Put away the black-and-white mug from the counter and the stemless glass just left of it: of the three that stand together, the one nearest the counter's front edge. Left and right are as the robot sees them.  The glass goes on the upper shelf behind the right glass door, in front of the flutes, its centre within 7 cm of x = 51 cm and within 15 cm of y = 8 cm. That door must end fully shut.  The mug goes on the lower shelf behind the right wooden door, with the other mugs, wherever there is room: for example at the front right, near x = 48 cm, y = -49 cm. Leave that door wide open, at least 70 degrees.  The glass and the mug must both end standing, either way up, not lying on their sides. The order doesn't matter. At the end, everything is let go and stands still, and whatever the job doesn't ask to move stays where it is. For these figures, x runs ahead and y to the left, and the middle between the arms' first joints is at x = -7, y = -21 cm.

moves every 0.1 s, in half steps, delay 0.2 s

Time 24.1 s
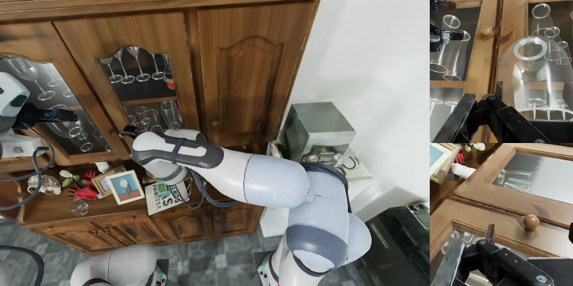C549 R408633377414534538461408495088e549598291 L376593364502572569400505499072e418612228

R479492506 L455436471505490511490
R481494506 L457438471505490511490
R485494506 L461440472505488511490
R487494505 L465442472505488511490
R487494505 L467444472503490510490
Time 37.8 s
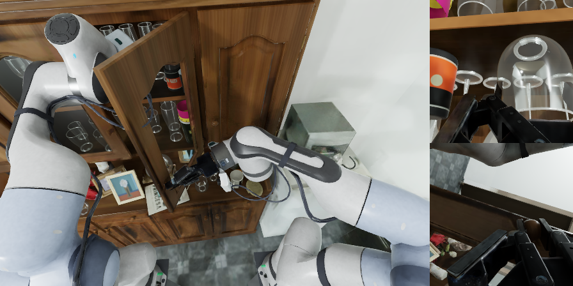C549 R455634325412526461488407465022e599607269 L419590415497572569400500496072e420598263

R507500491 L476510501492496499490
R507500493 L478510502492496499490
R505500492 L486510503494498499490
R501500494 L494508501
R499502494 L500508498
R497502494 L500508498
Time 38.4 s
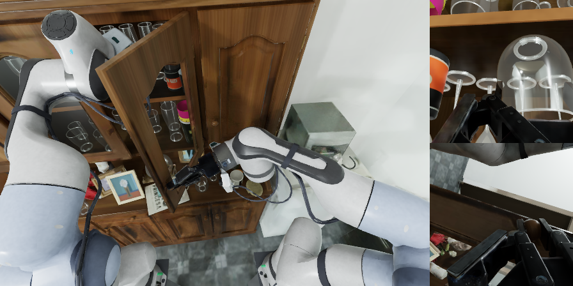C549 R456634325411525461489407465022e600608268 L416590416496574567400500494072e420598265

R497502494 L500508496
R497502494 L500508496
R497502494 L500508496
R497502494 L500508496
R497502494 L500508496
R497502494 L500508496
R497502494 L500508496
R497502494 L500508496
R497502494 L500508496
R496500496 L500504498498500500516
R498500498 L500502500500500500516
R500500498 L501500494500500500516
R500500500 L501496492502500500509
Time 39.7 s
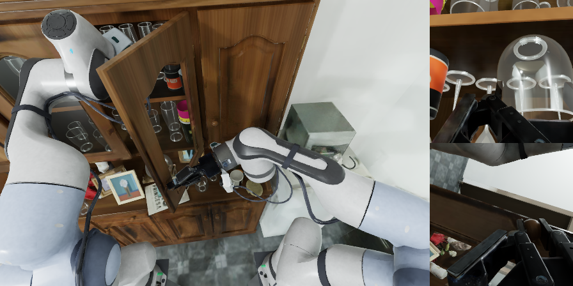C549 R456634325411525461489407465022e600608268 L416591415496574567400500494079e420598265

L503486470
L506480446
L507476418
L505474394
L505478400
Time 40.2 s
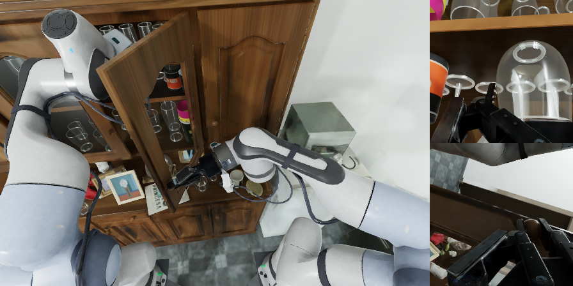C549 R456634325411525461489407465022e600608268 L416591413495576565400500493088e421599263

L501486394506502499500
L499494393506504497500
L496500389505506494500
L499502413505508494500
L491506415506508497500
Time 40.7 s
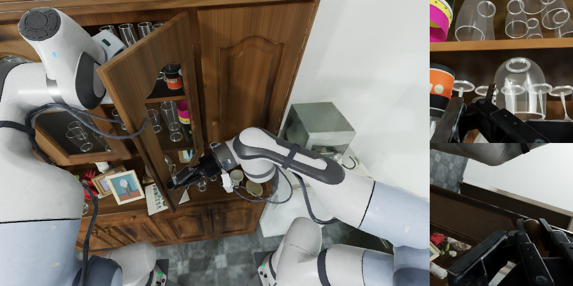C549 R456634325411525461489407465022e600608268 L415587396492576565401498490088e424602252

L483508414506510497500
L474512407506510497500
L480510419507510495500
R490500503500502500490 L472512423507512495500
R481500504500504500490 L464516426507512495500
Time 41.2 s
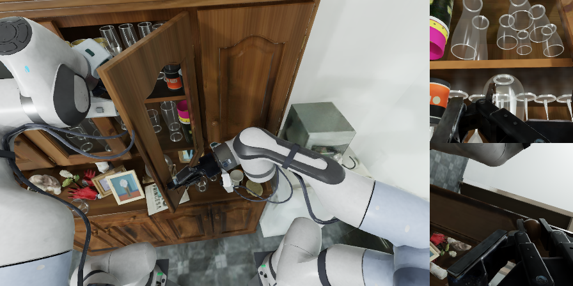C549 R456634325412525461489407465022e601608268 L409588383491576564401498488088e425606242

R473500507500508500490 L451520426507512495500
R473500507500508500490 L464518440507512495500
R452500515500514498490 L460520445509512495500
R431500523498518498490 L455522449509512495500
R414500529498524498490 L443524450509512495500
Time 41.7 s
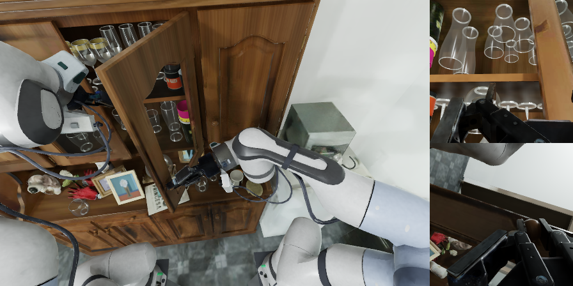C549 R454634325411526464487407464022e600608269 L397590372491576564401498488088e425610234

R419498528496520500490 L456520457508512497500
R412498535496520500490 L452522463508512497500
R405498542496522500490 L447524466508512497500
R394498549494526499490 L435526469508510499500
R407498544494522499490 L448520474508510499500
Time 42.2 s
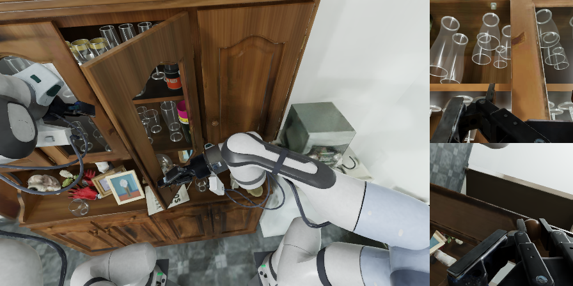C549 R446634328408528473482408466022e596605270 L385594366493576564401499489088e424611231

R402498554494522499490 L448520478508510499500
R397498561494526499490 L450518483510508501500
R394498567494528499490 L447518484510508501500
R389498579494530499490 L461512490510508503500
R388498585494532499490 L475508493510508503500
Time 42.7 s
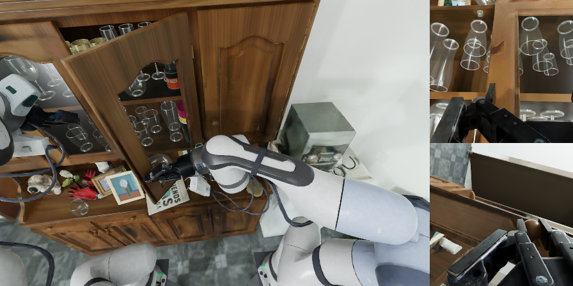C549 R433634334405529486476408469022e586601274 L373598362495577564401502490088e422612230

R394498587494532501490 L488502499510508505500
R397498596494532501490 L496500502510508505500
R401498600492532501490 L500498502510508505500
R407498603492532501490 L500498502510508505500
R410498609492534501490 L500498502510506505500
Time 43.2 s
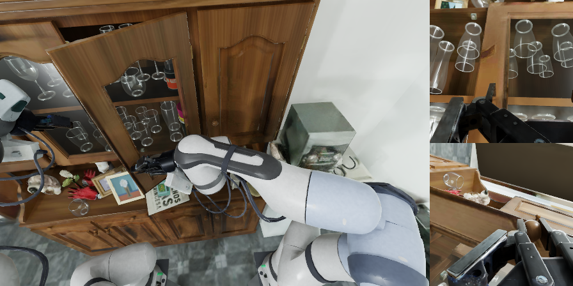C549 R420635344405531500470408474022e572598279 L369599361495577564400502490088e421612230

R413498616494536503490 L500498502510506505500
R420498614494534503490 L502498502510506505500
R425498621494536503490 L502498502510506503500
R428498625494536503490 L502498502510506503500
R435498624494534503490 L502498502510506503500
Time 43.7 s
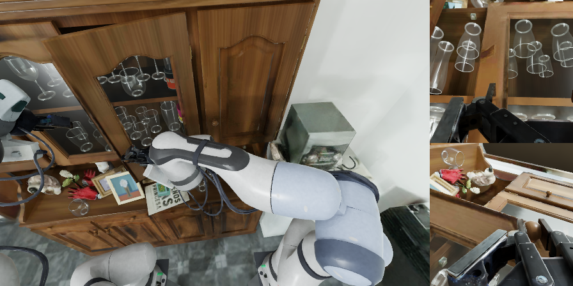C549 R408635358407533515465408481022e558597286 L369599361495577564400502490088e421612230

R440498630494536503490 L502498502510506503500
R446498629494534503490 L502498502510506503500
R456498616496530504490 L504500500508506503500
R464498609496528504490 L505502494506506503500
R470498597498524504490 L505502492
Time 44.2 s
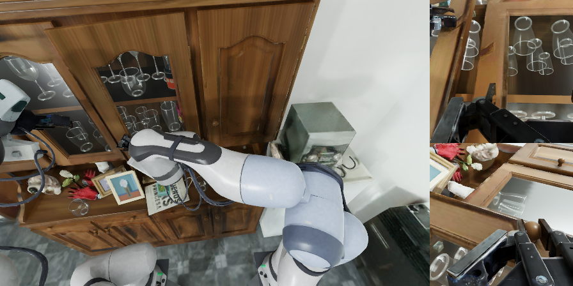C549 R400635373411534530462408490022e546599292 L369599362495575566400501492088e421612229

R477498588498520504490 L503500494
R479498580498516504490 L502498496
R482498573500512504490
R485498569500510504490
R487498565500510504490
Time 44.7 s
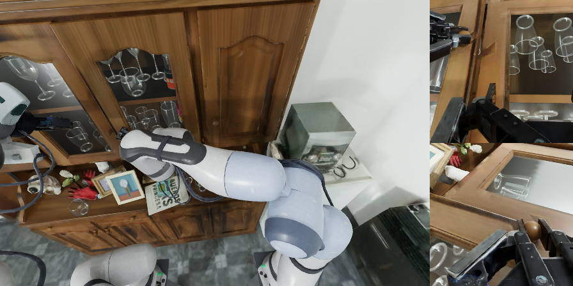C549 R397635382413534537461408494022e539601296 L369599362496574567400501493088e420613227

R487498563500508504490
R489498563500508504490
R489498563500508504490
R490498559500506504490
R492498553500506504490
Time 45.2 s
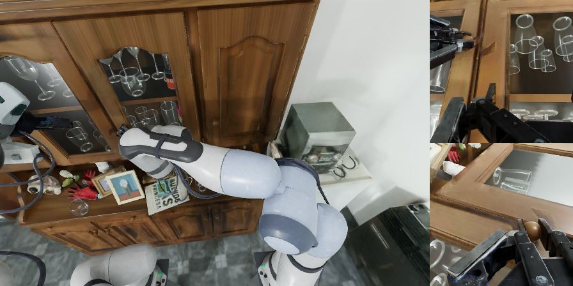C549 R396635385414534538462408494022e537602297 L369599362496574567400500493088e420614227

R493498550500506502490
R493498548500506502490
R493498548500506504490
R493498548500506504490
R493498548500506504490
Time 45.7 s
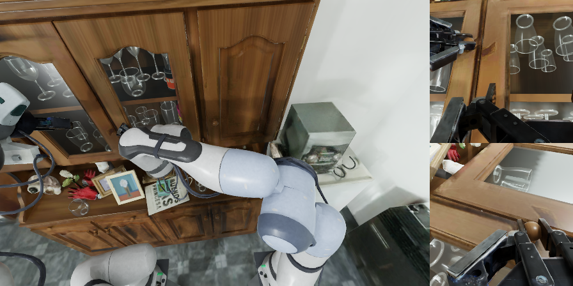C549 R396635386414534538461408495022e537602298 L369599362496574567400500494088e420614227

R493498548500506504490
R493498544500506504540
R494498540500504502540
R495500528500504502540
R498506516500502500540
R510516499498502498540
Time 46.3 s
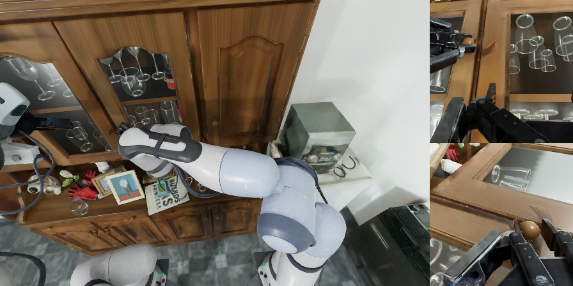C549 R395633386413533538462408494043e537602298 L369599362496574567400500494088e420614227

R518516484498500498533
R542512466498502496521
R563508452498504496509
R564512465498506496500
R583514473499508490500
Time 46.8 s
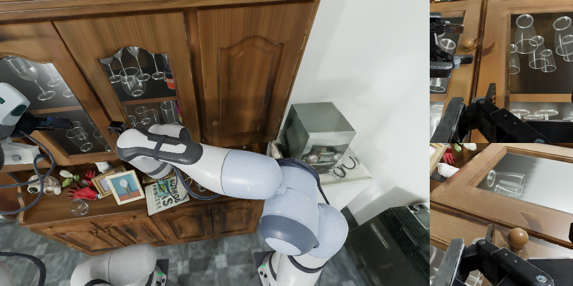C549 R397631379413532536462408492088e541601295 L369599362496574567400500494088e420614227

R598518486502508482500
R601524493502510480500
R616528502503512476500
R624528509505512474500
R629526514505512472500
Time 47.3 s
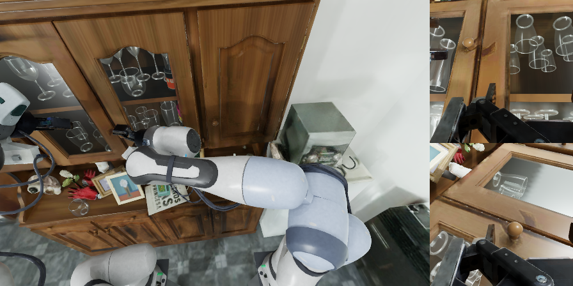C549 R407628374416538539455411490088e551598288 L369599362496574567400500494088e420614227

R609524516505510476500
R609518516505510476500 L508508503
R609516518507510477500 L516514504
R615514520507512475500 L524522505
R596514520504510478500 L522520502
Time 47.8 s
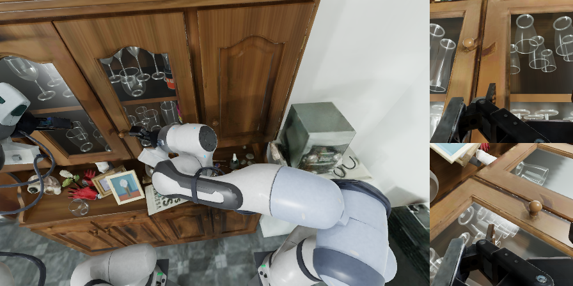C549 R426629374425548544441420487088e563598276 L370600362496574567400500494088e420614226

R598512520506510479500 L536534502502500498500
R602510521507510477500 L550544501
R610510524509512475500 L564558503504500496500
R594508522506512481500 L558550500505500494500
R596506522506512481500 L564552501505500492500
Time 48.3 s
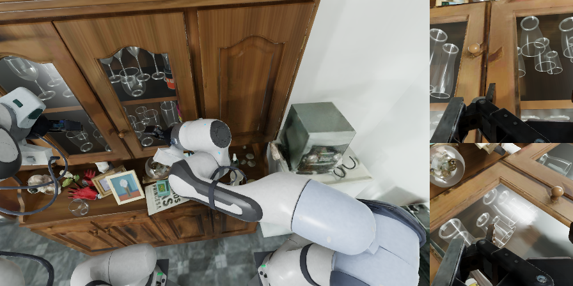C549 R441629375433556549431430485088e568599267 L376605364495574567400497496088e421616224

R598506522506512479500 L568554501505500492500
R608506528509512475500 L578560506505500490500
R592506526506510479500 L570550505505500490500
R594504526508508479500 L572552506505500488500
R598504528508508477500 L574554506505500488500
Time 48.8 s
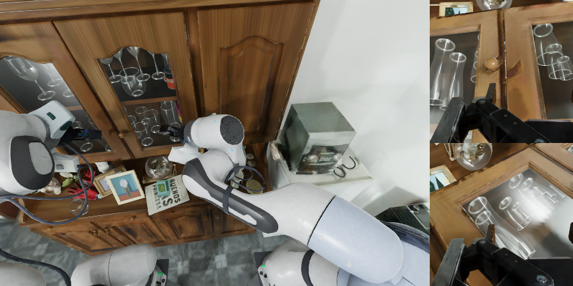C549 R458628378444562555420441486088e572602257 L387616366495574567400495498088e424621219

R607502531511508473500 L582560507505500486500
R593502530508506479500 L570550503505500486500
R593500530508506479500 L570550503505500488500
R597502530508506477500 L572552504505500488500
R607502533509506473500 L580558506505500488500
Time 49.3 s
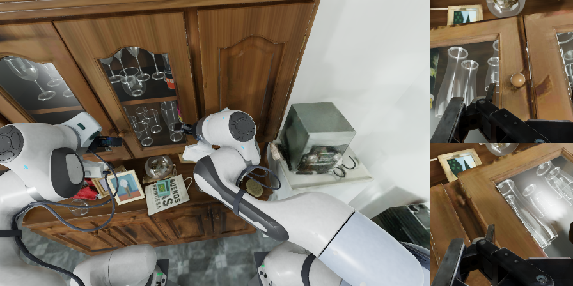C549 R471627380454565560413452486088e573605251 L397626368496573568400495500088e425625216

R589502530508506479500 L568548503505500486500
R584500527508504481500 L568550503505498486500
R580502527508504481500 L568552503505500486500
R580502527506504479500 L572554504505500488500
R572502526506504483500 L564548503505498488500
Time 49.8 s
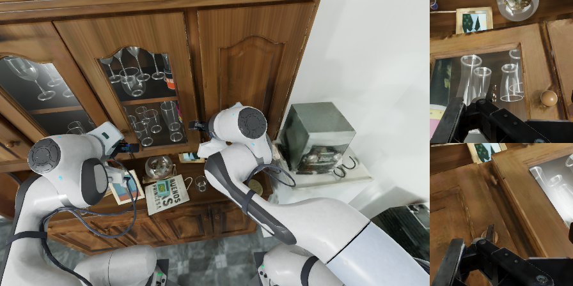C549 R487626385466568565407466487088e573607246 L410636370498572569400495502088e425629213

R554502520503502486500 L556542502503498488500
R539504516503502490500 L548532499503498488500
R529506513501500494500 L542526498503498486500
R525506513 L536522498503498486500
R523506512 L532518497503496486500
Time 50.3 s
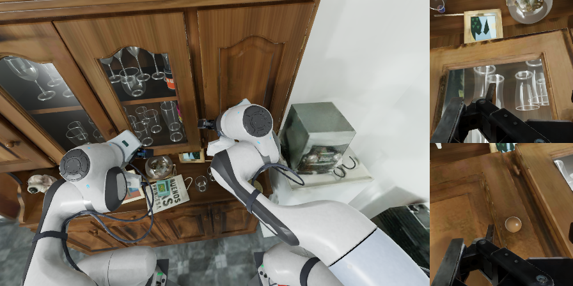C549 R493626386471568567405472487088e573608244 L418644371499572570400494504088e425630211

R523504510500500496500 L528516497501496488500
R521504510 L526512497501496488500
R521504510 L523510496501496488500
R519504510 L522510498503496488500
R519504510 L524510499503496486500
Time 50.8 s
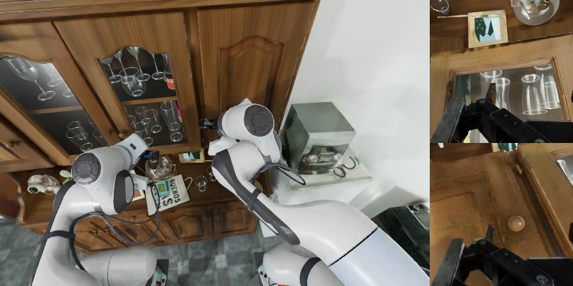C549 R493626387471568567405472487088e573608244 L422647372499571570400494504088e425631211

R519504510 L521508496501496486500
R519504510 L517504496501496486500
R519504510 L513500495501496488500
R515504508 L511498495501496488500
R508504503 L511500495501496488500
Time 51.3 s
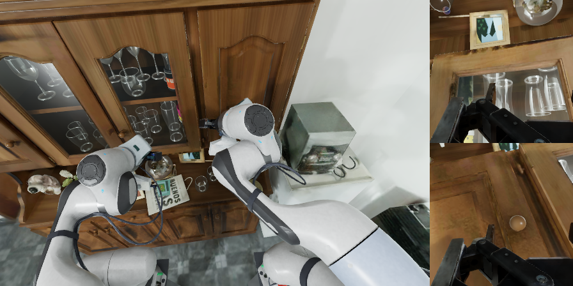C549 R495626388472568567404474487088e572608244 L423648372499571570400495504088e425631211

L511500495501496488500
R496500496 L511500495501496488500
R494500495 L511500495501496488500
R494500497 L511498495501496488500
R494500497 L509498495501496490500
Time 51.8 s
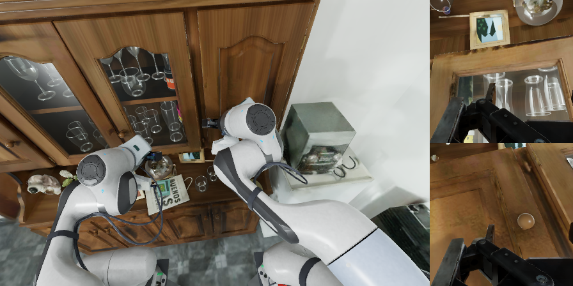C549 R497627388473568568404475488088e572608244 L424648372500571570400496504088e425631211

R494500497 L505498494501498494500
R494500497 L502500496
R494500497 L502500496
R494500497
R494500497
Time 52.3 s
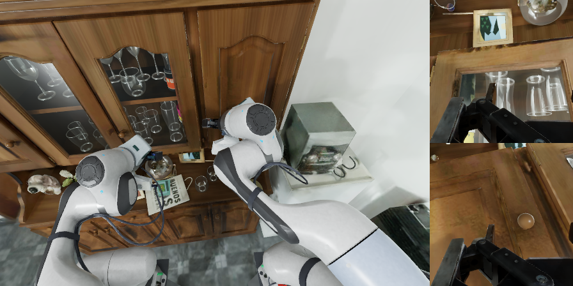C549 R497627388473568568404475488088e572608244 L425648372501571571400498503088e425632210

R494500497
R496500500
hold
hold
hold
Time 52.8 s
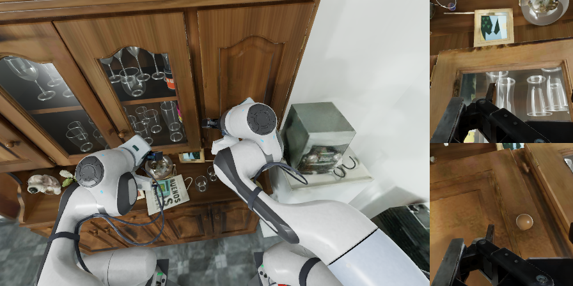C549 R496627388472569567404474487088e572608244 L425648372502571571400499503088e425632210

hold
hold
hold
R495504506500500498460
R495508512500500498460
R493518525500502500460
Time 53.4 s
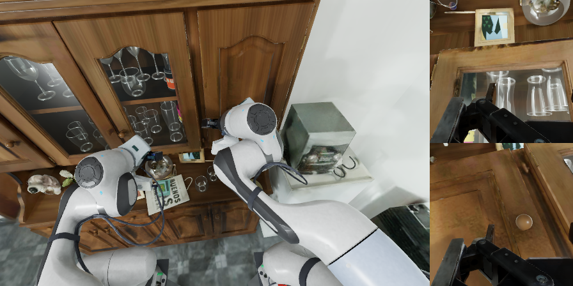C549 R496627388472569567404474487086e572608244 L425648372502571571400500503088e425632210

R490524537500502500474
R488524541502500500489
R483524544
R481522544
R481518542
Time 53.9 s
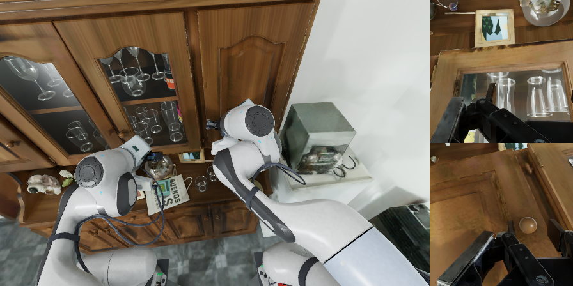C549 R496629390473568568404475488045e570608245 L425648371502571571400500503088e425632210

R482516540
R482514538
R482510534
R482510532
R482510534
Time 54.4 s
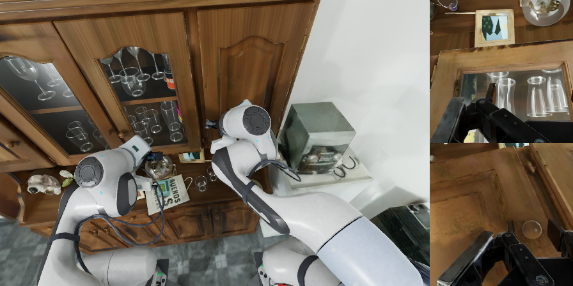C549 R495632394473569568404474488045e569606247 L425648371502571571400500503088e425632210

R483508530
R485506529
R485504525
R486502523
R486500523
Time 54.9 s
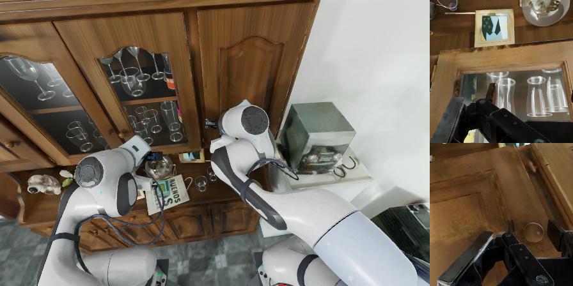C549 R495633395473569568404474488045e568605249 L425648371502571571400500503088e425632210

R486500521
R488502521
R488500519
R490498517
R490496515
